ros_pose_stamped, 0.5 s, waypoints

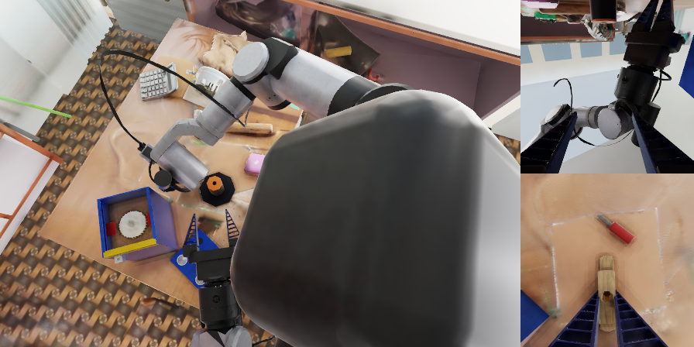R 463 -183 18, 41 -11 -91, -26 -96 0, 20. L 281 -74 185, 42 -91 0, 91 42 0, 75. Camera 131 17 889, 9 -31 -95, -96 -29 0
right_pose: {position: {x: 0.4634, y: -0.1833, z: 0.0181}, orientation: {x: 0.968, y: -0.130, z: 0.214, w: 0.028}}
right_gripper: {position: 0.0197}
left_pose: {position: {x: 0.2813, y: -0.0739, z: 0.1851}, orientation: {x: 0.382, y: 0.595, z: -0.381, w: 0.595}}
left_gripper: {position: 0.0746}

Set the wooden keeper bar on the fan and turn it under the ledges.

right_pose: {position: {x: 0.4625, y: -0.1830, z: 0.0480}, orientation: {x: 0.968, y: -0.130, z: 0.214, w: 0.027}}
right_gripper: {position: 0.0000}
left_pose: {position: {x: 0.2814, y: -0.0739, z: 0.1852}, orientation: {x: 0.382, y: 0.595, z: -0.381, w: 0.596}}
left_gripper: {position: 0.0747}
